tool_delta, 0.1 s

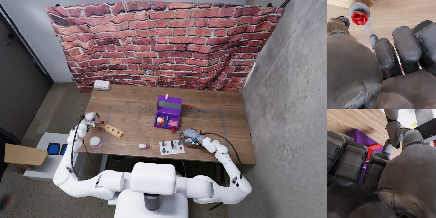R 158 1360 629, -44 90 -2, 22 9 -97, 12, tips -56 -153 231, -54 -173 231, -28 -144 134, -8 -148 132, 10 -153 129. L -499 1336 773, 23 97 12, -46 0 89, 43, tips -71 139 220, -70 192 220, -32 146 135, -10 144 129, 6 152 117. Camera 1440, 2 83 56, 100 -2 0

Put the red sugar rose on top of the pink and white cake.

R503500504500500500488t500500500 L500500500500500500503t500500500i500500500m500500500
